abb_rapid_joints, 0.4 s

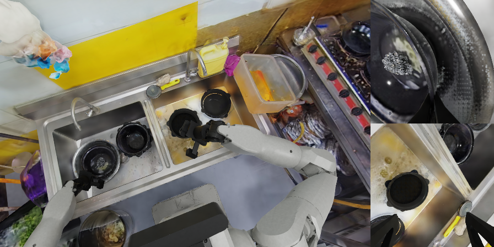R joints -19 -56 32 135 32 -5 75, 422 -132 433, 33 38 -86, 56 66 50, 79. L joints 14 69 -53 -91 -36 -5 35, 466 443 107, 32 -10 -94, -78 53 -32, 4. Camera 213 -40 1312, 28 -10 -95, -35 -94 0
T_ROB_R: MoveAbsJ [-18.7,-56.1,31.7,134.8,31.8,-5.4,75.3], vmax, fine, tool0;
T_ROB_R: g_MoveTo 79.3;
T_ROB_L: MoveAbsJ [13.7,68.9,-52.7,-91.1,-36.5,-5.3,35.1], vmax, fine, tool0;
T_ROB_L: g_MoveTo 3.6;

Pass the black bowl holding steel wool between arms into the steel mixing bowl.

T_ROB_R: g_MoveTo 79.9;
T_ROB_L: MoveAbsJ [15.3,67.1,-52.9,-88.2,-34.3,-8.9,39.8], vmax, fine, tool0;
T_ROB_L: g_MoveTo 18.3;
